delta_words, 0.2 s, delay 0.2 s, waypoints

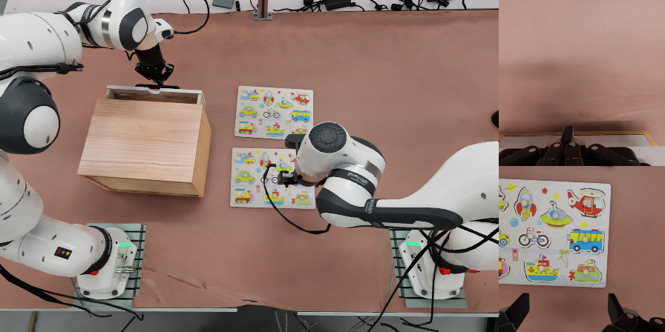R 141 887 232, 0 100 0, 100 0 -1, 88. L -328 894 598, -1 98 -19, 100 0 -7, 1. Camera 1041, -2 95 31, 100 2 0

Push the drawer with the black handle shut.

R right 1 tipaway 1 open 1 L left 4 up 6 near 54 tipnear 1 cw 1 close 1
